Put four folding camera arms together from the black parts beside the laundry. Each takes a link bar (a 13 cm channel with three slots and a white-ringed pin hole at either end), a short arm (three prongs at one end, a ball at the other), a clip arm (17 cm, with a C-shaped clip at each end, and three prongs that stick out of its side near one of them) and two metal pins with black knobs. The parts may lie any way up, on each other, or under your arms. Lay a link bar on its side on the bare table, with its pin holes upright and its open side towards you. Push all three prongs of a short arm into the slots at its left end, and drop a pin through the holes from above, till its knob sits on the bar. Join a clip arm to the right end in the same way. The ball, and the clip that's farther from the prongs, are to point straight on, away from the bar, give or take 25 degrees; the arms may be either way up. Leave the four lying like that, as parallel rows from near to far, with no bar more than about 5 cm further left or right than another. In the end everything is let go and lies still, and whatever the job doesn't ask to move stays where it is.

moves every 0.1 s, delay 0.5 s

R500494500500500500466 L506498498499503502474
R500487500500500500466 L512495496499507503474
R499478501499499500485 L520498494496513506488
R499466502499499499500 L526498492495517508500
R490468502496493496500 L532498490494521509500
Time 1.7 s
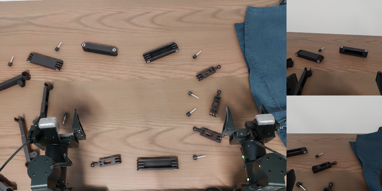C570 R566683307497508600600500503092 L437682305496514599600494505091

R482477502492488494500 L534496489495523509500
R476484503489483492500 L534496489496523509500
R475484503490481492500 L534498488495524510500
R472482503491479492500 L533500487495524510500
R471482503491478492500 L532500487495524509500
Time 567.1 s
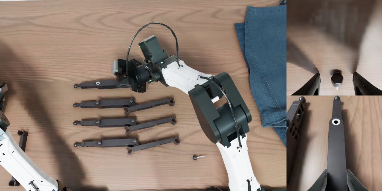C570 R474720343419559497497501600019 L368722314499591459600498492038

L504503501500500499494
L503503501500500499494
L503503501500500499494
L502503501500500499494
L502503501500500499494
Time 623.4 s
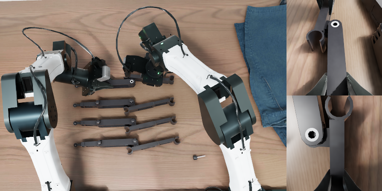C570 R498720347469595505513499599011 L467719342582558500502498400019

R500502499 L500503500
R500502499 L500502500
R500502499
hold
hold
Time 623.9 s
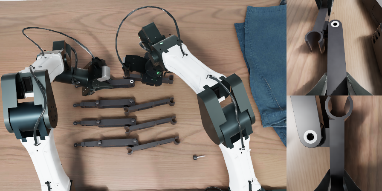C570 R498720347469595505513499599011 L467719342581558500502498400019

hold
hold
R499501499
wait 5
R499500499
R498499499
R499499499
R499499499
R499499499
R499499499
R499499499
R499499499
R499499499
hold
hold
hold
hold
R499499500500499501534
R500499500500499501534
R501499501501499500522
R505500503
R506500504
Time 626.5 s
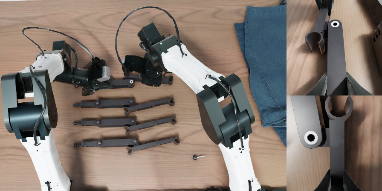C570 R497720347469595504513500599011 L467720342581559500501498400019

R506500503
R505493505503501498500
R504485508504501499500
R503475509505501500500
R502466509505501501500
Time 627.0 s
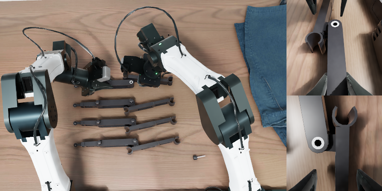C570 R495720346466594503512501599043 L467720342580560500501498400019

R503456500504500500500
R504448494504500500500
R510454482503499497495
R514465473502498494495
R518478463499497491500
R516493468497498491500
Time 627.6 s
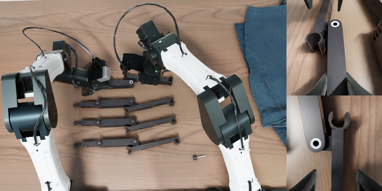C570 R495716347467594504512500599043 L467720342580560500501498400019

R519502467497498489500
R523507464496498487500
R527506457495497486500
R522502467497497489500
R522502468499497488500
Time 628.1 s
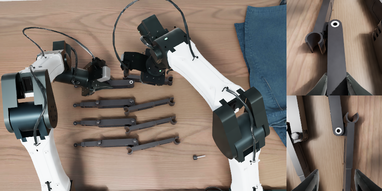C570 R498701339470595505510498599039 L467720342580559500501498400019

R525505464499497487500
R527507459499496485500
R528506458499496485500
R530507458499496484500
R530507459500497484500
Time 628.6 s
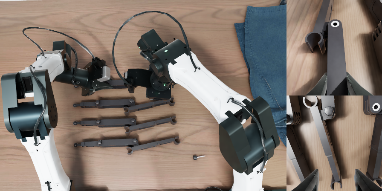C570 R505702326482598499506503600039 L467720342580559500501498400019

R531507460501497483500
R531507460501497483500
R531507461502497483500
R532509462501496483500
R534511462501496482500
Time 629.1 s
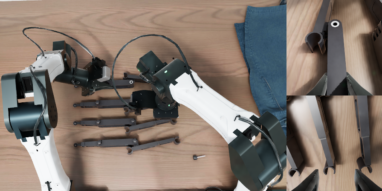C570 R512704311496600497499503600039 L467720342580559500501498400019

R533512465501497483500
R529510473501498485500
R526508479503499487500
R524508482504500488500
R522507483505500489500
